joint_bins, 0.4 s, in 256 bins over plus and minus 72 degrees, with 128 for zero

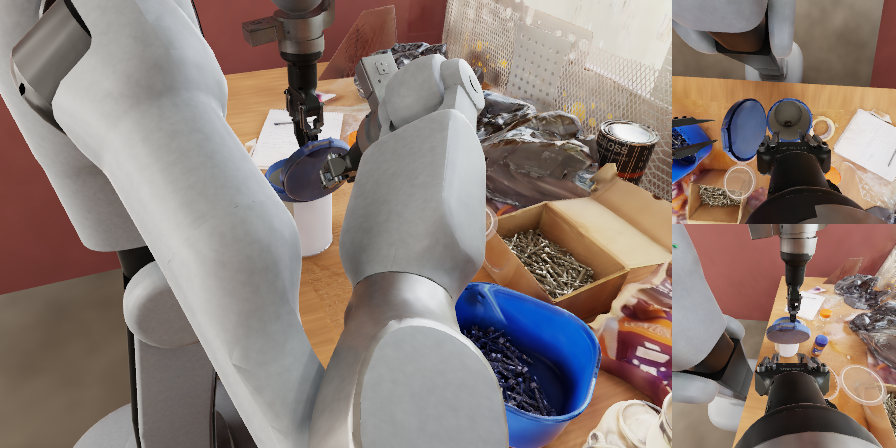R joints -29 29 -19 131 31 -41 -55, 261 -24 232, -7 70 -71, 100 10 0, 41. L joints 102 70 -55 -135 -16 -7 34, 264 140 199, 1 -1 -100, -8 100 -1, 43. Camera 27 -646 653, 28 75 -60, 94 -35 0

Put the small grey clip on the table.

128 128 128 128 128 128 128 101 146 134 129 123 142 157 121 105
